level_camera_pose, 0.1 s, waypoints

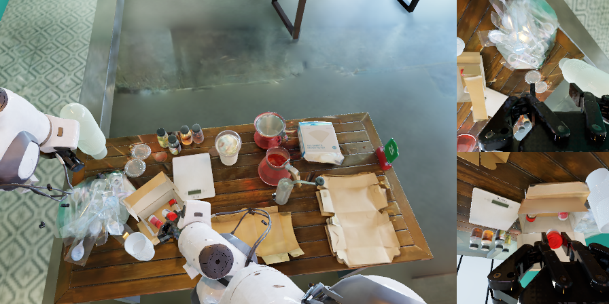R -182 885 286, -44 75 50, -76 -1 -65, 27. L -440 731 408, -8 97 23, -71 -22 67, 58. Camera 1053, -2 87 50, 100 2 0
R455721322456575550424499435027 L390683352492597523429478567058

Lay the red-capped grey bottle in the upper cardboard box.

R454722322457575550424499436000 L390683352493597522430479568058
